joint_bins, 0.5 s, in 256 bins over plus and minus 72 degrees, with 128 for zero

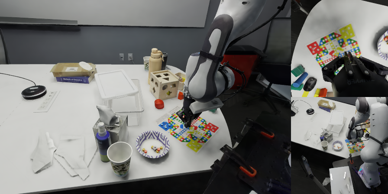R joints -5 40 0 -140 1 177 17, 414 -36 58, -6 1 -100, 42 91 -2, 11. Camera 167 515 590, 58 -59 -56, -70 -72 4

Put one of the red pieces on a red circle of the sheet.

103 135 126 129 120 130 109 0
